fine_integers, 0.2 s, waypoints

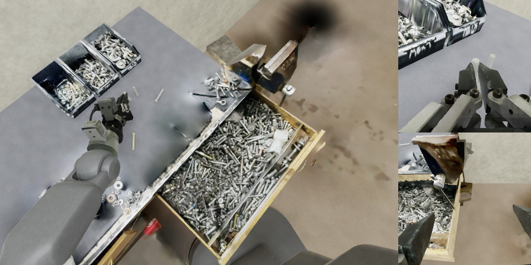R 303 -570 227, 72 40 -57, 49 -87 -1, 88. L 712 138 59, 81 -45 -38, -44 -89 11, 7. Camera 271 92 713, 29 -16 -94, -48 -88 0
30286,-56979,22740,-25059,-6495,-13095,8820,71183,13843,5889,23132,-4466,15090,749

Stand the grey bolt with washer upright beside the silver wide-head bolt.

30286,-56979,22740,-25059,-6495,-13095,8820,71101,14087,4897,22914,-5186,15818,164
